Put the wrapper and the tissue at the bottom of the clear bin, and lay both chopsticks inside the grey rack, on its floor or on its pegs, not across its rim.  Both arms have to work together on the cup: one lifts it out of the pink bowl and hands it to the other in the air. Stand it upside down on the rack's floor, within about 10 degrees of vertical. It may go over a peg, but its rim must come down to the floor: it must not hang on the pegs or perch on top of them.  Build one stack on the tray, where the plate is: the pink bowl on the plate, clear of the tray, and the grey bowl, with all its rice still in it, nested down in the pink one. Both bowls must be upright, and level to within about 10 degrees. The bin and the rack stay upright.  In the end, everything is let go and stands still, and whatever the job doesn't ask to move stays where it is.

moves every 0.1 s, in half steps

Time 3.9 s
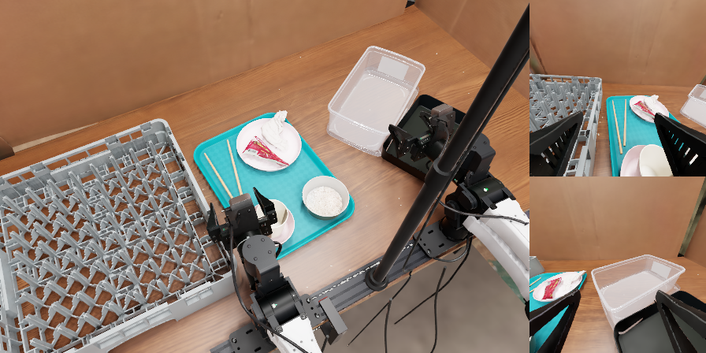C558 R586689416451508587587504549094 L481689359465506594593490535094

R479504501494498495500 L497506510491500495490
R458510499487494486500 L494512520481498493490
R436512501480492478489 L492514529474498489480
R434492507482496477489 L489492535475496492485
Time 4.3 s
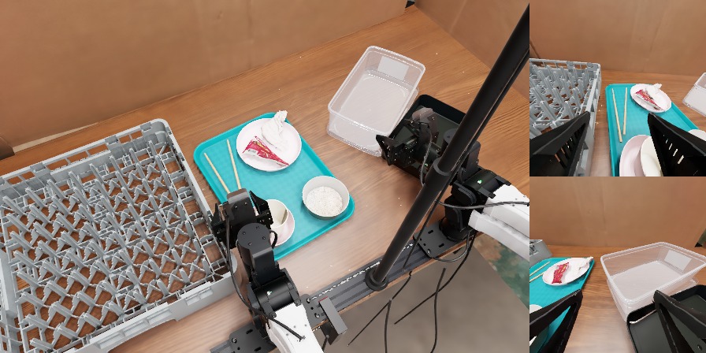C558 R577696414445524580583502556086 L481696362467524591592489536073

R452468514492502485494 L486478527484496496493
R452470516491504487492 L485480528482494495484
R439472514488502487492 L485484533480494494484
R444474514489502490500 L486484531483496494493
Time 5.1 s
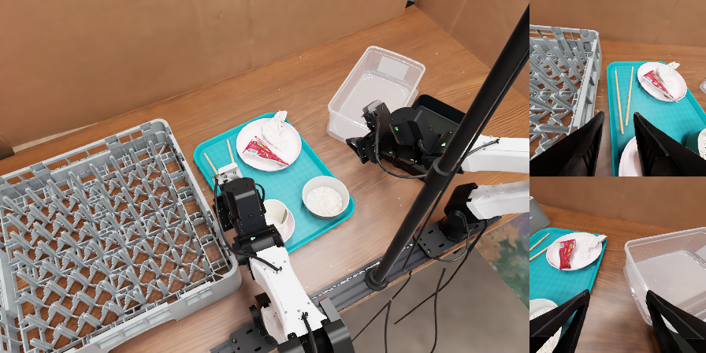C558 R557702414450556567577493563067 L478703370470557577590491542037

R426486509483496489492 L488494537478496491490
R430480509488496494500 L489488535484496492495
R424482508486496493500 L487490538484496492500
R417488505481492488500 L487496538480496492500
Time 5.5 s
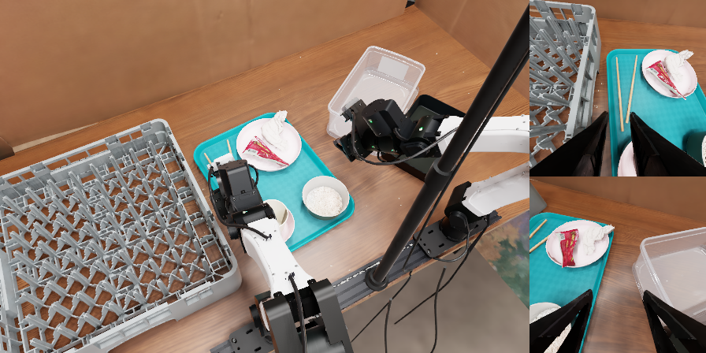C558 R548705415457569558574490567062 L477707373474571565589492545030

R421488505485494494500 L488494537483496494500
R417490505484492496500 L488494537481496493500
R412496500479490489500 L489498539478496491500
R419494501481492493500 L489496539483496494500
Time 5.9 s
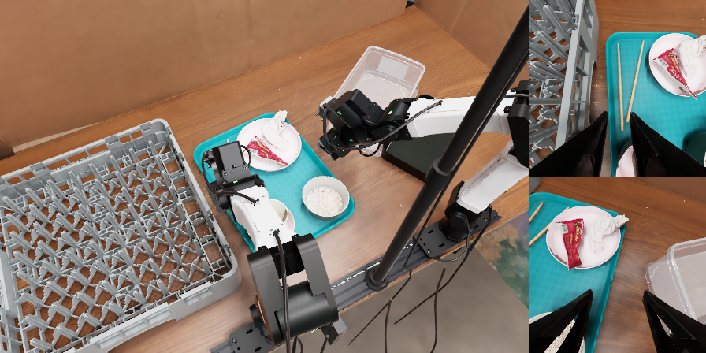C558 R538708415463580547570490571062 L476711377479583552588493547030

R412496500483490494500 L489500539483496494500
R409502498478490491500 L487504538478496491500
R417500500483492494500 L487502538483496494500
R413504498481490493500 L488504541483496494500
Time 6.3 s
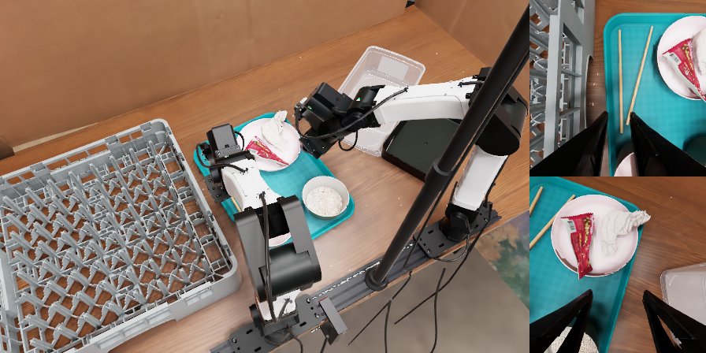C558 R528712415471589536566491575062 L475714380484591538587495549030

R410508496479490489500 L489508539478496491500
R415506499481490493500 L490506537481496493500
R421508496482490495500 L491506536483498494500
R428504495483490494500 L494504533485498494500
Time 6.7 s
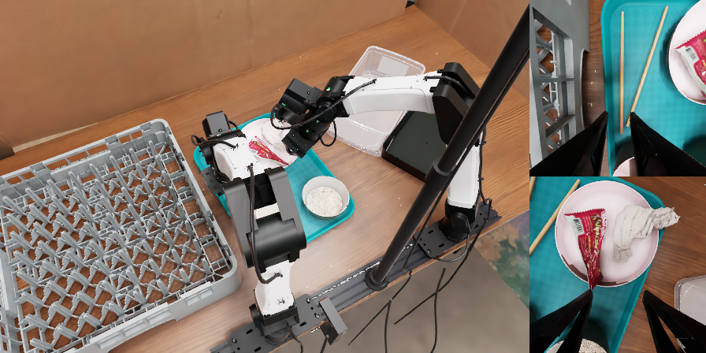C558 R519715415479595524562494578062 L474718383489597523586497551030

R428504497487490495500 L493504537487498495500
R436506494488490496500 L495504531488498496500
R451502495491492500500 L495498527
R454498497493492501500 L496496525496498498500
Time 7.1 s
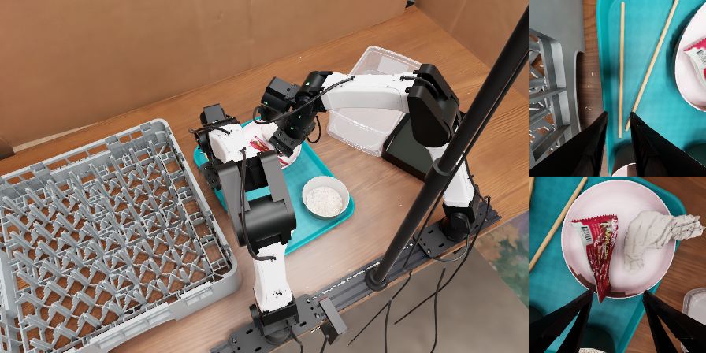C558 R512718415484597517560496580062 L473720385493599514586499551030

R459498497493492501500 L496496521496498498500
R457500496496492500500 L497498523496498498500
R462502494496492500500 L498500521496498498500
R462502494496492500500 L498498521496498498500
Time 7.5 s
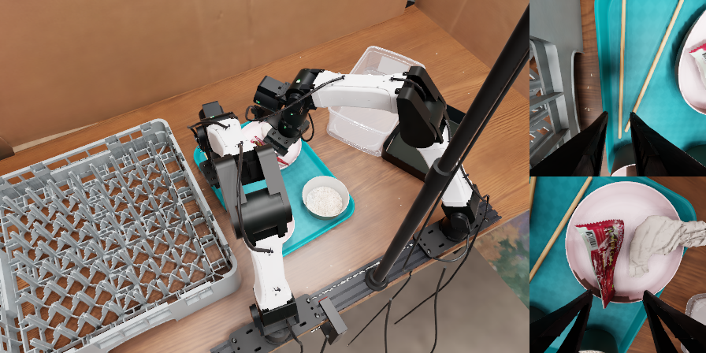C558 R509718415487598513559497581062 L473721386494599510585500552030

R462502494496492500500 L498498521496500498500
R464502495496494500500 L498498521
R471500494496494503500 L499496520
R476498494498494504500 L501494516
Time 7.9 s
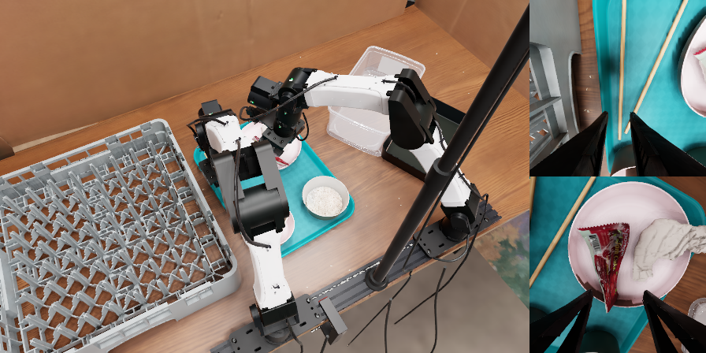C558 R507719415488599511558498581062 L473722387495600508585500552030

R478494495500494504500 L501492516
R479496496500496504500 L501492516
R482498495 L501494512
R485500494 L502498505
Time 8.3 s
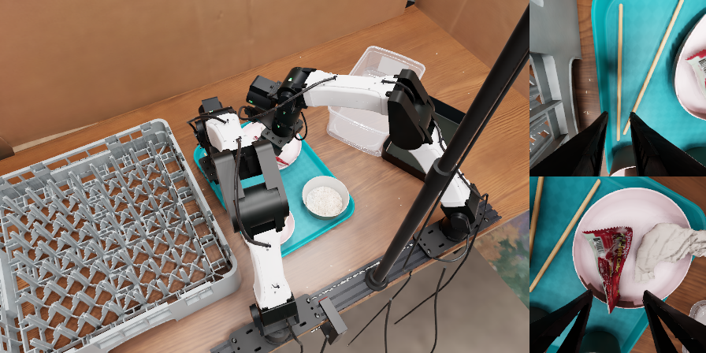C558 R505719415487599511557499582062 L473721389495599509586500552030

R490498497
R494498499
hold
hold
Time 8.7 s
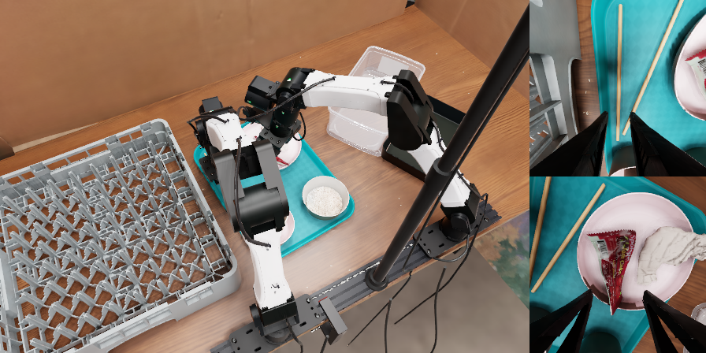C558 R504719415486598510557499582062 L473721389495599509585500552030

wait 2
R490520502 L496516507
R481542502503502504500 L492534516
R479552501 L491542518498502499500
R493554496 L490540515
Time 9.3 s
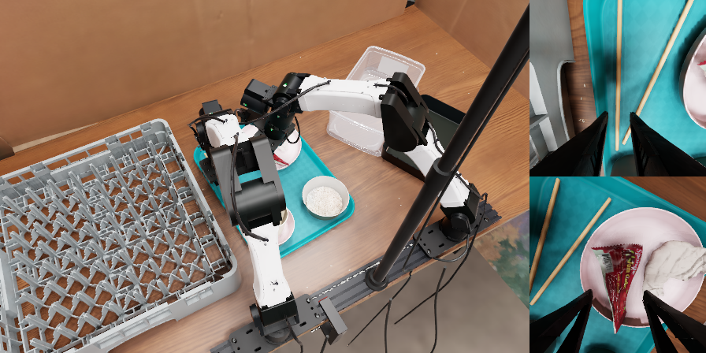C558 R499722416481597512556500583062 L472727390495600507585500552030

R506558496497504492500 L490532515
R509560500497506492500 L490528515
R512546499497506492500 L490528511
R514530498498506495500 L491530509
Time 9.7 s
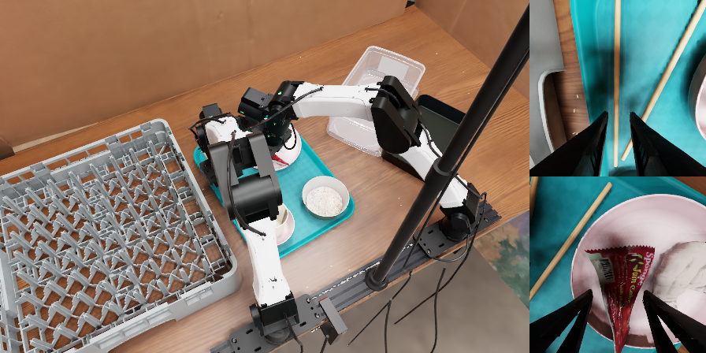C558 R498729416483598511556500583062 L471732393495600508585500552030

R513518497499504497500 L492522503
R513514497499504497500 L494514499
R518514496498504495494 L495508497
R517514497498506495494 L495506497
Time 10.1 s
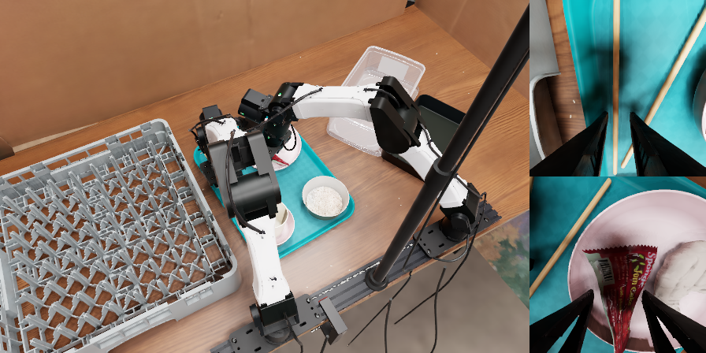C558 R499730416483598511556500583058 L471733393495600508585500552030

R513510497499504497460 L495506497
R507504499499504497460 L495506497
R504498502500502500463 L496508494500502500487
R504498502500502500466 L499508493498502499487
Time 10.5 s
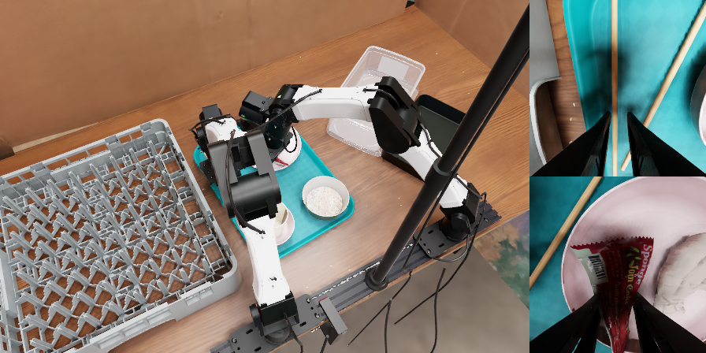C558 R500731415484598511557500582034 L471733394495599509586500551021

R502480501500500500466 L500508491498500499476
R504460502500500500466 L501508489496500498482
R499430502 L500486491498500499494
R493402505 L500464491498500499494
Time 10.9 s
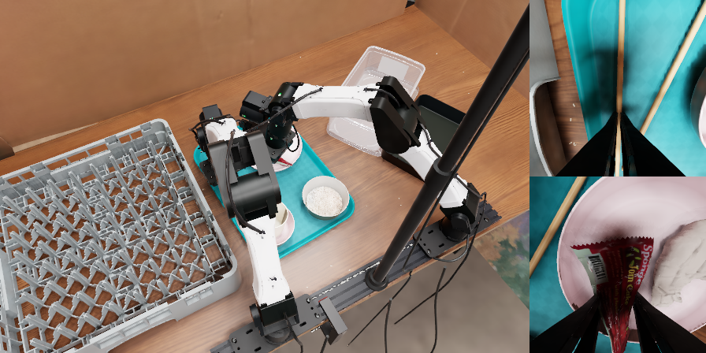C558 R503729414490599508557499582034 L471733394495599509586500551006

R478390511506500510490 L499430493498498499494
R469390516508500515490 L496394503
R475418514508500515490 L490392520512498504494
R481444511507500513490 L484402535520498508494
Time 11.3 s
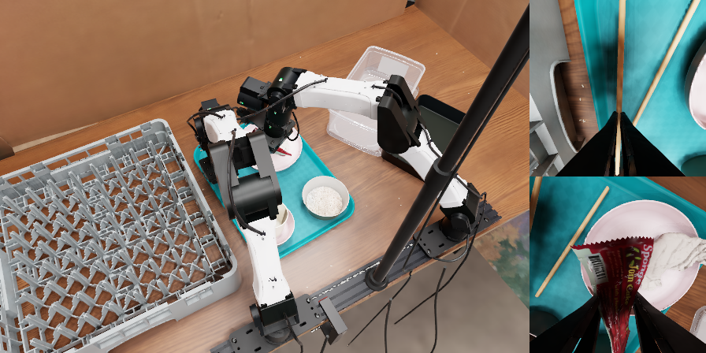C558 R501719414489599509557499582034 L472726390497600502587502550006

R487458507504500509490 L488422528519498507494
R487458507504500509490 L492436520513498505494
R485458508506500510490 L493436519513498505494
R482458509505500512490 L491434522515498506494
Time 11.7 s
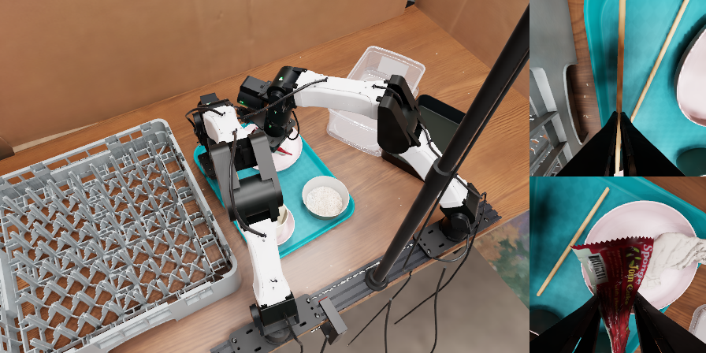C558 R501718415489599509558499582034 L472723391497600502587502550006

R487464507504500509490 L491434522515498506494
R493472505504500506490 L492438520515498506494
R496478503 L492442520515498506494
R497486501 L493446519515498506494
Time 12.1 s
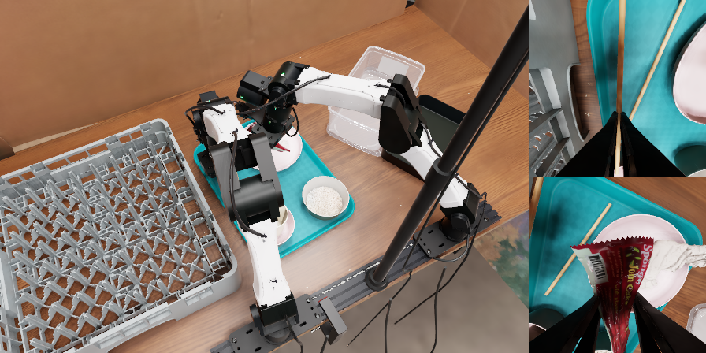C558 R500715415485598511558500582034 L472721391497600502587502550006

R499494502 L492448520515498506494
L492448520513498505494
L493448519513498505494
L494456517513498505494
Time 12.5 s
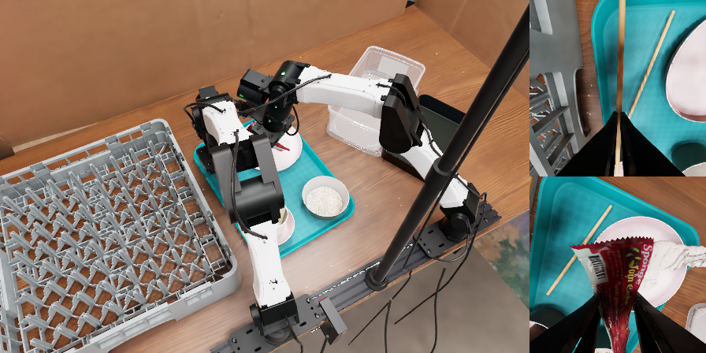C558 R500714415485598511558500582034 L471717393495600506587501550003

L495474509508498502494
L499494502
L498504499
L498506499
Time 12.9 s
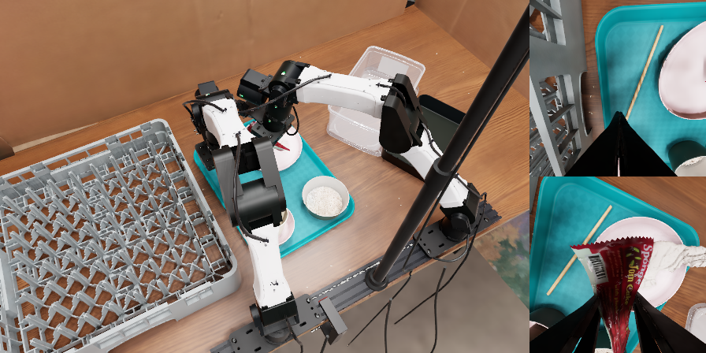C558 R500714415485598511558500582034 L471714394494599509587500550000

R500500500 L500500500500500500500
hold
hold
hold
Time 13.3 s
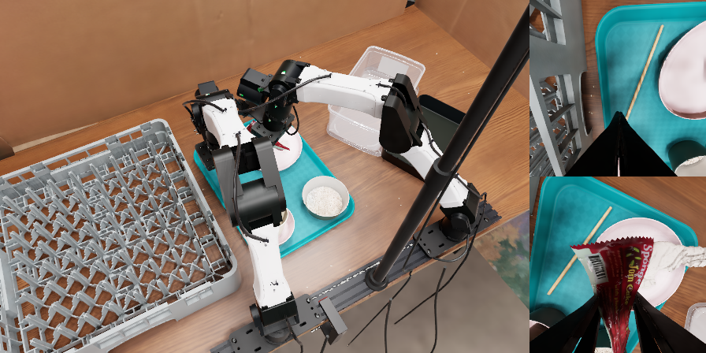C558 R500713415485598511558500582034 L471714394494599509587500550000

hold
R515482510500508500490
R532458521500516500490
R544438532501524503490
R548420542504528509490
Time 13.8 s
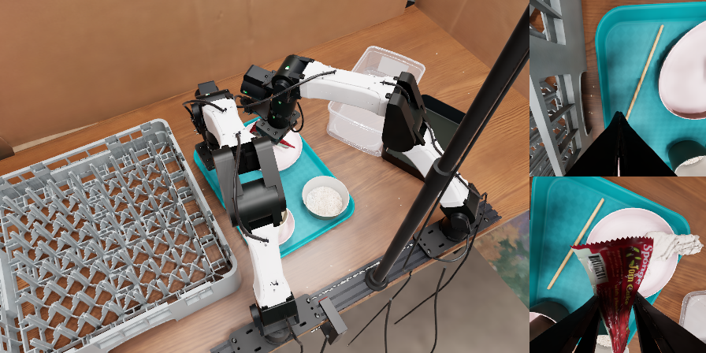C558 R504709416488599511562499578034 L471714394494599509587500550000

R553416550506532510490
R541446534504524506490
R546470533500522500490
R560484537499524497490
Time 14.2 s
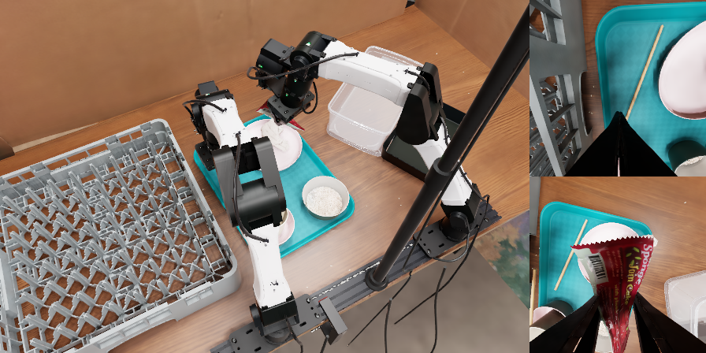C558 R511699423485598515572500569034 L471714394494599509587500550000

R571480541498528499490
R558482532498522499490
R561490534499524497490
R571508536496524494490
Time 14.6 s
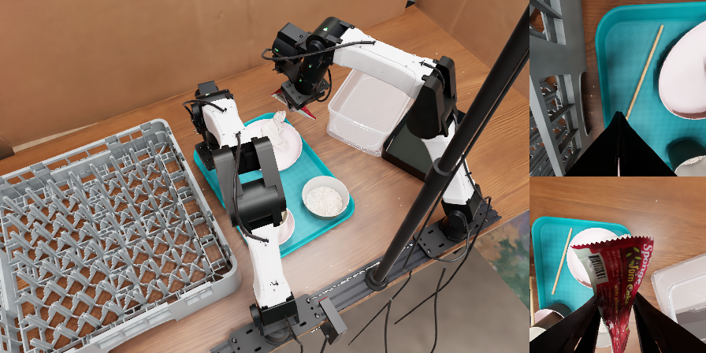C558 R519694430486597518580501560034 L471714394494599509587500550000

R583514540495526493490
R562512532496520495490
R563510535497522496490
R569512537497522496490
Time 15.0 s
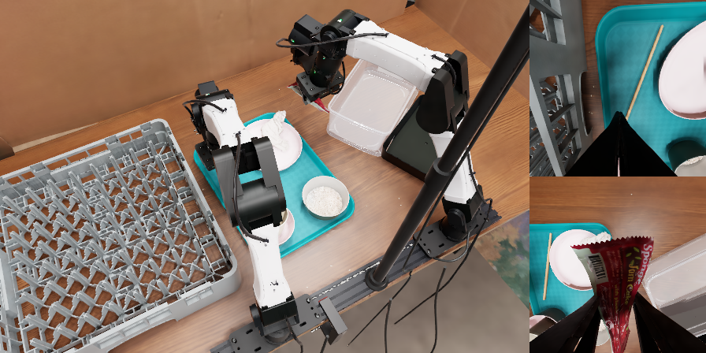C558 R530694436490598518587500550034 L471714394494599509587500550000

R577514539496524495490
R561512531497520496490
R562512532496520498490
R568512535496522498490
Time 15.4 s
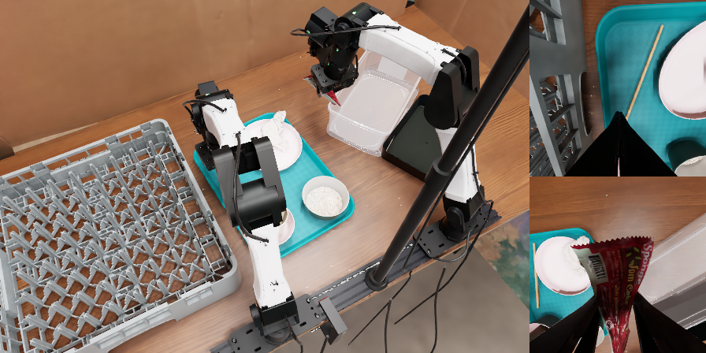C558 R539694443492598519592499540034 L471714394494599509587500550000

R575512538496524498490
R560512528496520498490
R560514528496520498490
R565516531496520498490
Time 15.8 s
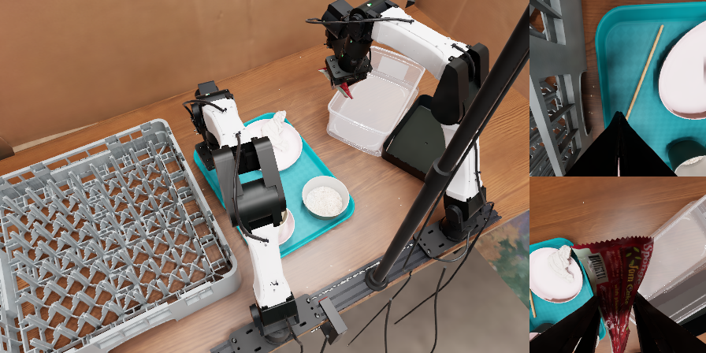C558 R549694449495598519596500530034 L471714394494599509587500550000

R576516536496524498490
R561514527496518498490
R561512527498520499490
R565512531498520499490
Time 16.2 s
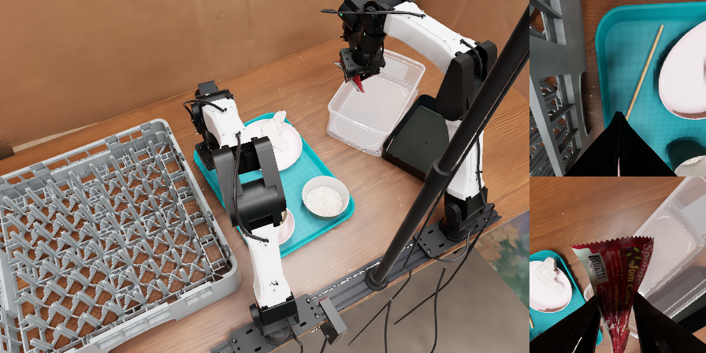C558 R559694455497598520598500519034 L471714394494599509587500550000

R576512536496524498490
R561514527496520498490
R559512530496520498490
R561512534496520498490
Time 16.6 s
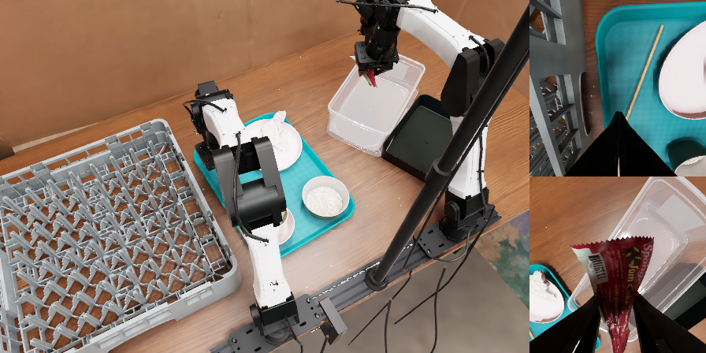C558 R569693461499598520600499508034 L471714394494599509587500550000

R570512543496524500490
R556518535496520500490
R547550531494522499490
R544580529492528498490
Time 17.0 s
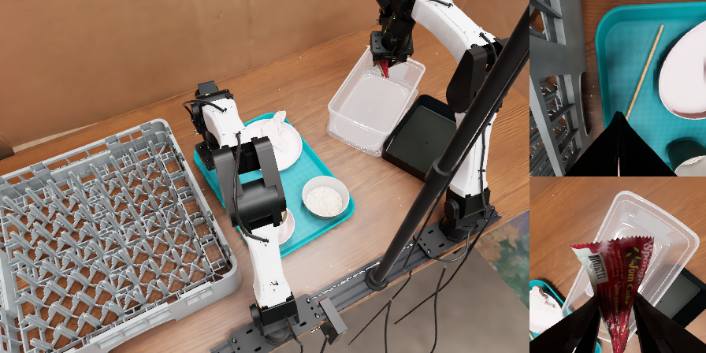C558 R578691468499597525600502496034 L471714394494599509587500550000

R539590525490528497490
R534616504482524495490
R524630497483520494490
R514638489485516494490
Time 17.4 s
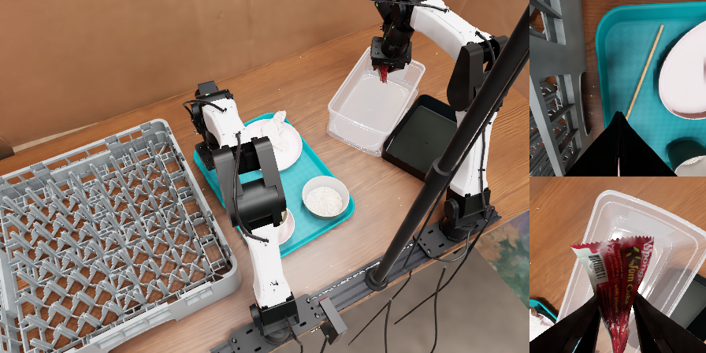C558 R581701471501597526599503485034 L471714394494599509587500550000

R514614485483512494490
R516612481483508494490
R514616487487504495490
R514618482485504494490
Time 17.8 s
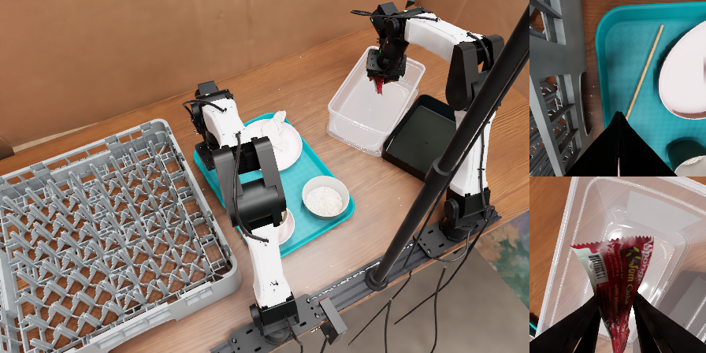C558 R581712472502597525598503482034 L471714394494599509587500550000

R515620476483502494490
R515616479485502494490
R516592477485502494490
R517572475483502494490
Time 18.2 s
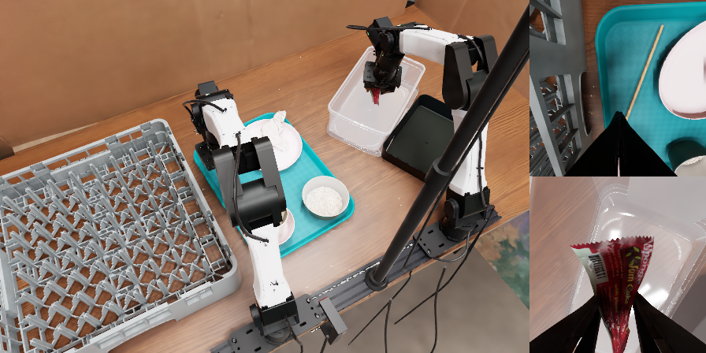C558 R582722472502597524598502482034 L471714394494599509587500550000

R515556479487502495490
R514552480488502496490
R513552480487502495490
R514552478487502495490
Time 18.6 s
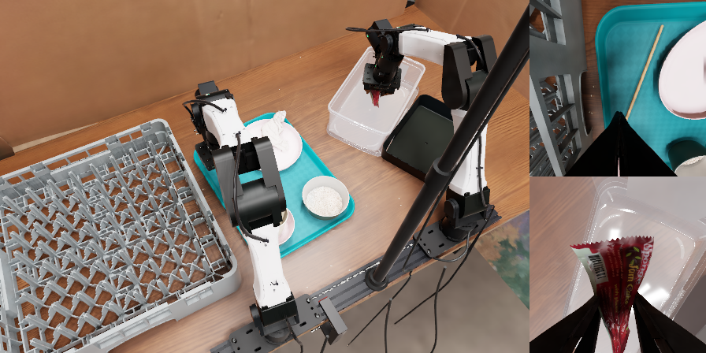C558 R582724471503597522598502482034 L471714394494599509587500550000

R512544481489502495516
R506528488493502496516
R504480497498502499514
R502442501
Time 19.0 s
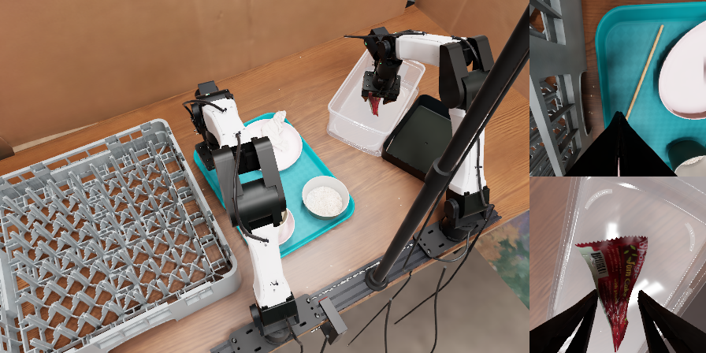C558 R583729467505599515598498481049 L471714394494599509587500550000

R498410508
R491382527512500504500
R488368532517500506500
R491390527517500506500
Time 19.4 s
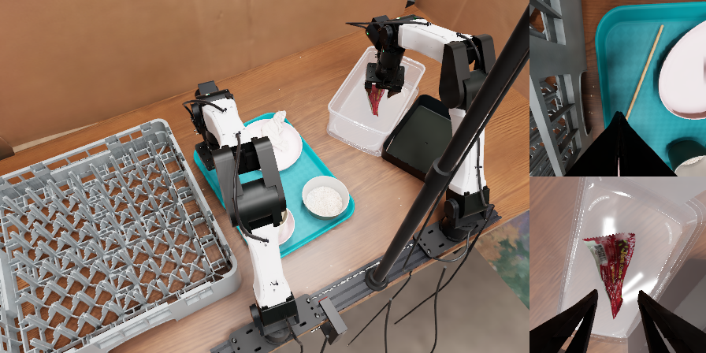C558 R584719467507599512598496481049 L471714394494599509587500550000

R487388520517498506500
R482378513515498506500
R478364513517498506500
R455386504519490507500
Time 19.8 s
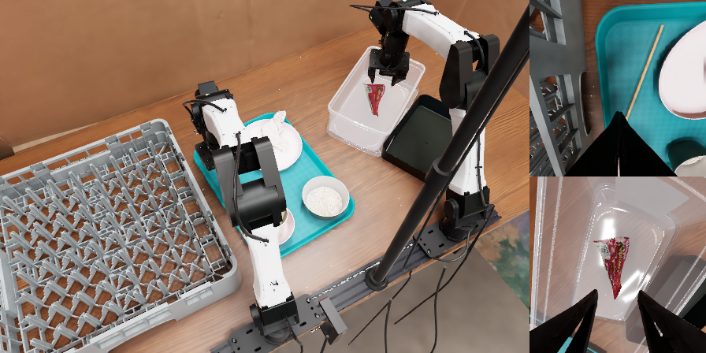C558 R583707467507599512598496481049 L471714394494599509587500550000

R430416487519480507500
R413436469515472506500
R435442473512478506500
R443448471511478505508
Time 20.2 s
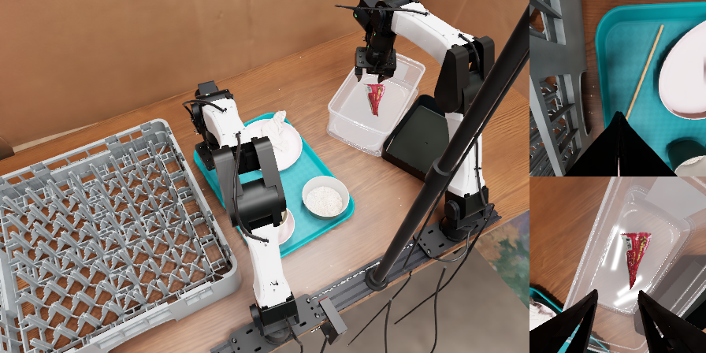C558 R571703464504599516600497491051 L471714394494599509587500550000

R439454466511478505508
R425458457511472505500
R438460464509476505500
R439462466509476505500 L504490493500500500514
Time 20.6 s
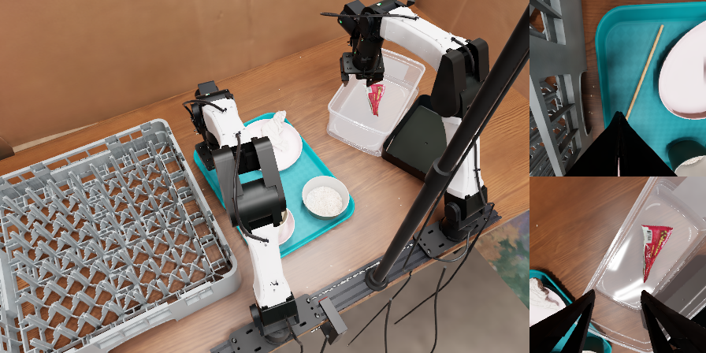C558 R561702458502599517600498502056 L471714393494599509587500550002

R435464465511476505500 L506482488500500500507
R423464458511472505500 L509474482
R439464466509476505500 L506474488
R442468468509476505507 L510476480502500501507
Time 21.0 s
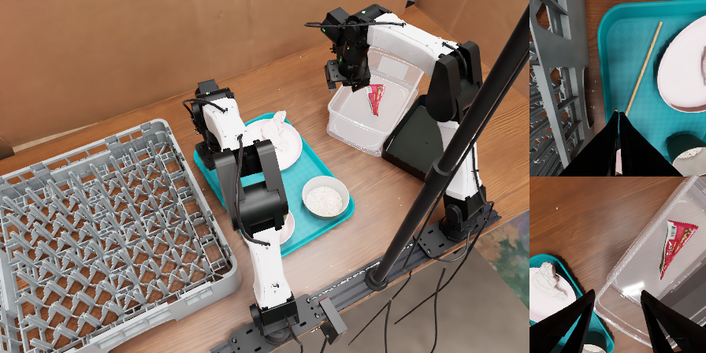C558 R551702452500598518599498513058 L472711391494599509587501550006

R437472470511474505507 L515482472500502500507
R423478463510470507500 L518482464
R439480466506474505500 L515484474
R440490467505474503500 L517486471500502500508
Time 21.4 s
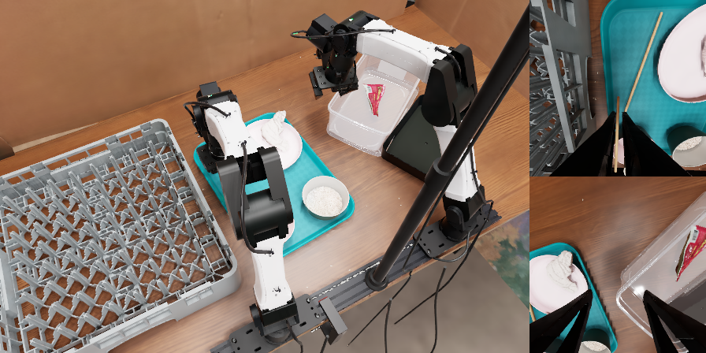C558 R541702447496598520597499524063 L473708386494599508587501550013

R436500467505474503500 L522490462500502500508
R421508462505470503500 L525490452
R439510469504474502500 L518490464
R440518472502474501500 L518496469502502501506
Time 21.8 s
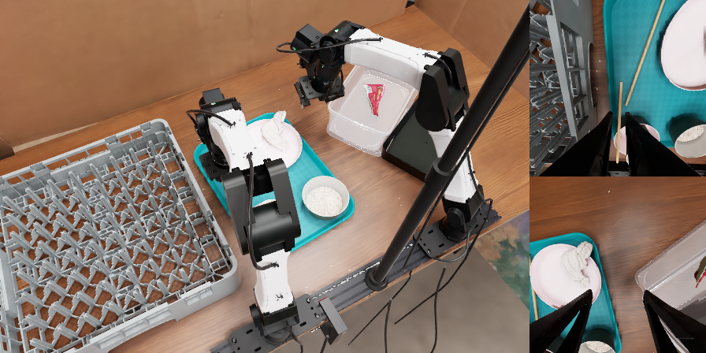C558 R531704442492597521594500535063 L476706380494600508587501550020

R438520473504474502500 L520504465500502500506
R425528462504470502500 L523508460
R440518467502474501500 L516502477
R444522469502474501500 L515502479
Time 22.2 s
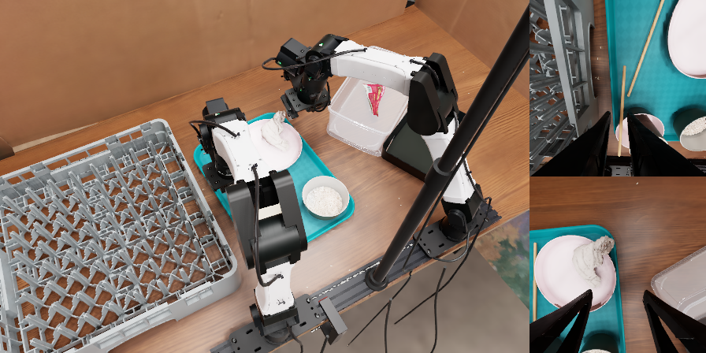C558 R522709437490597521589499545063 L478707373495600507587501550024

R443522475504474502500 L517506480
R438524473504474502500 L518508478
R443522471504474502500 L517506484
R455506482504480505500 L513504491
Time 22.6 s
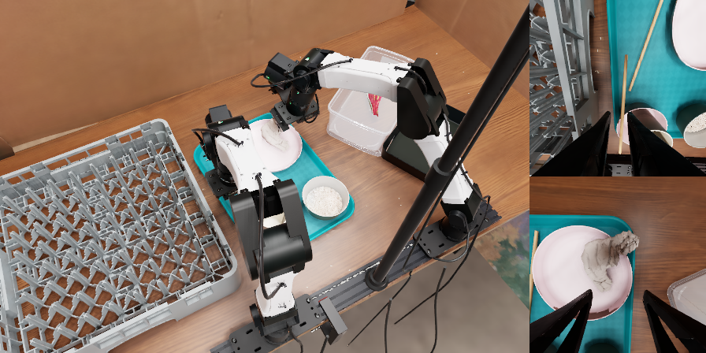C558 R515716433489597520584499554063 L480708369495600507587501550024

R461498489504484506500 L513506491
R465498489503484504500 L513506491
R464504486503484504500 L513506491
R462500487502484505500 L512506495
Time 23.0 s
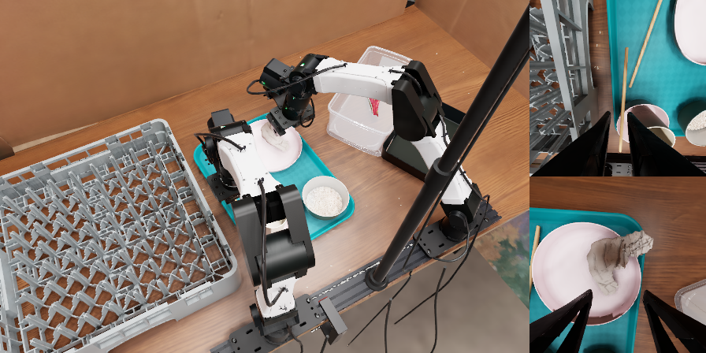C558 R513719431488597520582498557063 L481708367495600507587501550024

R463492490504486506500 L509506496
R464492491504486506500 L509506496
R463490490504486506500 L509504496
R463490490504486506500 L511504497
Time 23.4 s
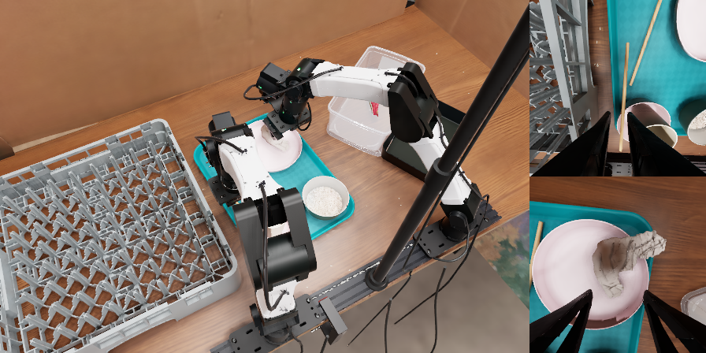C558 R511721430488597519580498560063 L482709366495600507587501550024

R467488494504488506500 L510504498
R471484496503490508500 L509504500
R474480498503492508500 L507504504
R476480499503492508500 L507504504
